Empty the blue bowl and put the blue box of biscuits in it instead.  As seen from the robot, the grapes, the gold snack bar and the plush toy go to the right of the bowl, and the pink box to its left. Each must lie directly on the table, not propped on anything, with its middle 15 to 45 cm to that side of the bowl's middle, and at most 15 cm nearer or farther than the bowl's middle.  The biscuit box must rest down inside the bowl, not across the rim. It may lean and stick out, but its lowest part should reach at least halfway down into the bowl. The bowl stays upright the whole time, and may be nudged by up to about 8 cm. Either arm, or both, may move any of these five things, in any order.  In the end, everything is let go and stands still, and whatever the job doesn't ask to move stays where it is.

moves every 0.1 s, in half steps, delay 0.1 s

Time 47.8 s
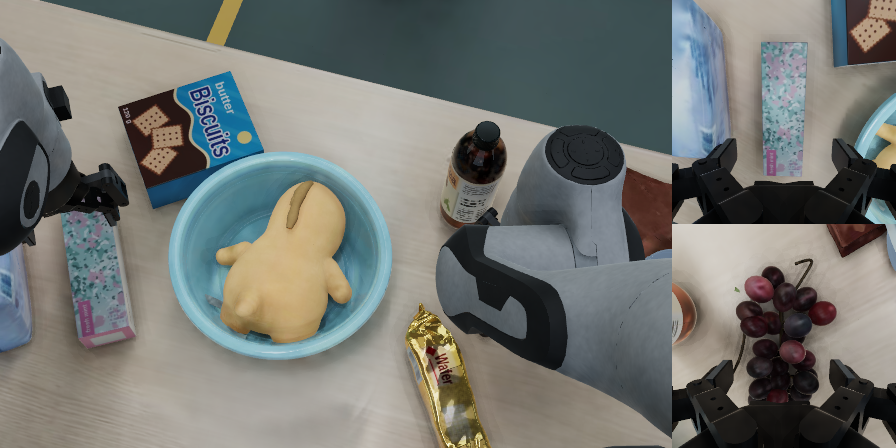C566 R554748343500600500572500431085e551613251 L425727349500600501596500526085e420596253

R482390501498486501500
R469398508499484502500
R448440516499486502500
R439474519498490501500
R433498522500490500500
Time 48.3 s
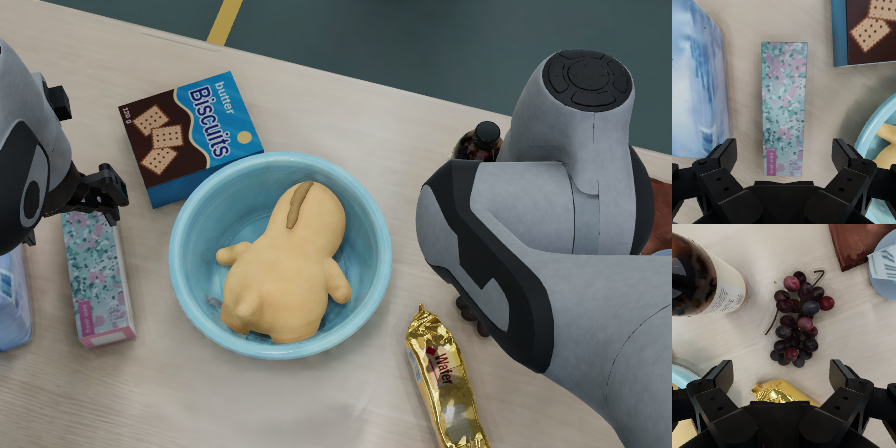C566 R544726345499600500581501441085e546606242 L425727349500600501596500526085e420596253

R457498518499494498500
R462492519499494498500
R452496521498492499500
R428498526498492501500
R453498517
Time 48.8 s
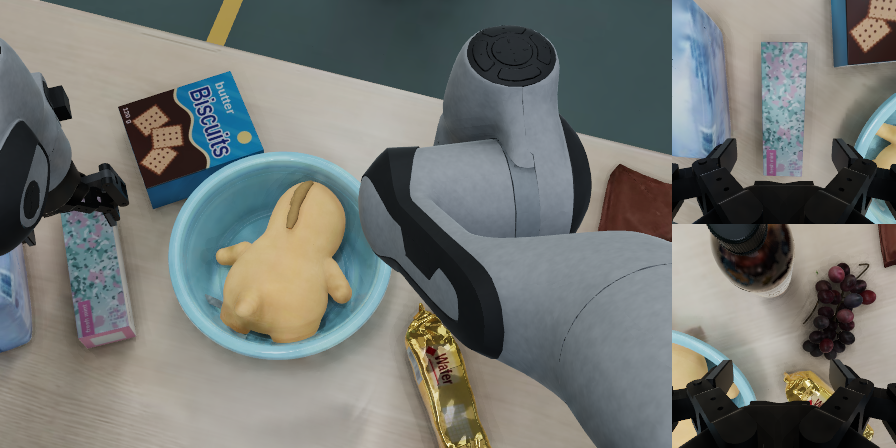C566 R528726351499600499585500447085e543608246 L425727349500600501596500526085e420596253

R461496517499494498500
R452498521499492498500
R429498528500490500500
R451498519
R463498518499496498500
